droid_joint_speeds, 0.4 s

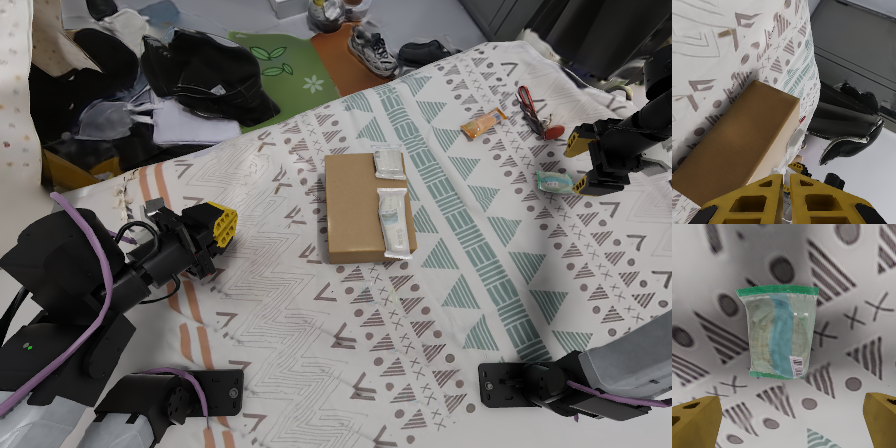R joints -18 122 104 -73 0 80, 386 -432 71, -3 1 -100, -99 13 3, 71. L joints -3 51 24 -4 32 -93, 276 207 151, 69 -56 -45, 55 1 84, 3. Camera 138 48 551, 29 -1 -96, -2 -100 1

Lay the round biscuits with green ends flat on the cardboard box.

[-0.01, 0.09, -0.25, 0.34, 0.01, 0.02, 0.29, 0.00, 0.00, 0.00, 0.00, 0.00, 0.00, 0.96]
